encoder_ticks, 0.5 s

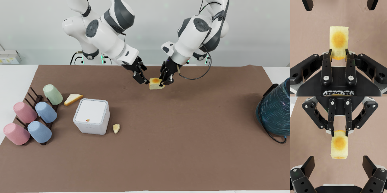R joints 22 -3 6 -119 43 125 -88, 463 -13 242, -6 61 -79, 100 9 -1, 88. L joints -32 -5 -3 -124 -23 130 66, 459 60 194, 3 -36 -93, -100 -8 0, 31. Camera 1057 -55 879, -59 4 -80, 2 100 3
2298,2012,2118,694,2541,3473,1048,88,1683,1986,2010,637,1791,3524,2803,31

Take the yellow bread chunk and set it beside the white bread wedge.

2298,2019,2119,700,2546,3476,1042,88,1695,1986,2001,641,1806,3514,2794,0
